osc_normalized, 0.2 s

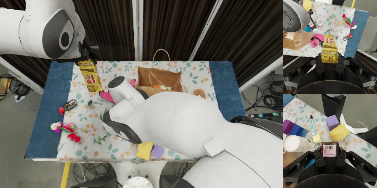R 343 -29 72, -32 -28 -90, -60 80 -4, 58. L 542 189 356, 5 4 -100, -12 99 3, 49. Camera 181 -35 883, 39 1 -92, 0 -100 -1

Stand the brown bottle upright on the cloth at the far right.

[-0.055, -0.138, 0.278, 0.028, -0.034, 0.035, 0.15, 0.000, 0.000, 0.000, 0.000, 0.000, 0.000, -0.14]
